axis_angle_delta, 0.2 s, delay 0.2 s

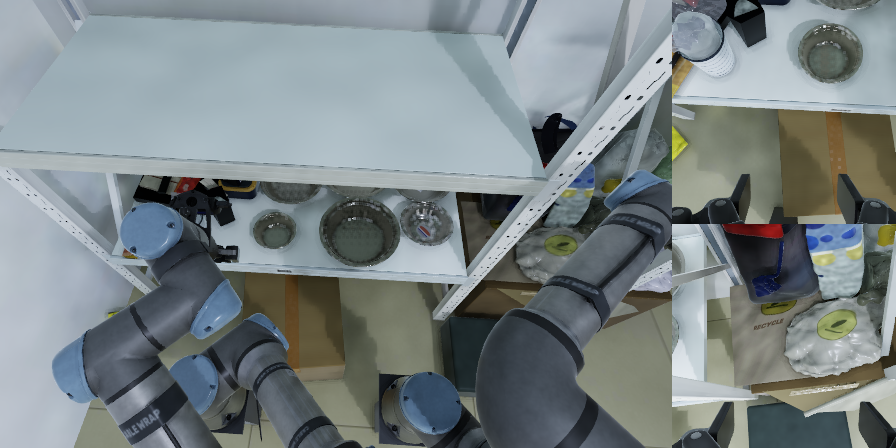R 342 -671 369, 44 3 -90, -12 -99 -9, 87. L 241 226 322, 32 6 -94, 6 -100 -5, 64. Camera -88 -47 1029, 52 2 -85, 6 -100 2

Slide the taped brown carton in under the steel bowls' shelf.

right position: -1.2 -1.4 -1.8; rotation: 0.50 0.46 -0.73 3.0; gripper: 8.8
left position: -1.0 -2.2 -2.7; rotation: 0.58 0.59 0.56 1.9; gripper: 5.8
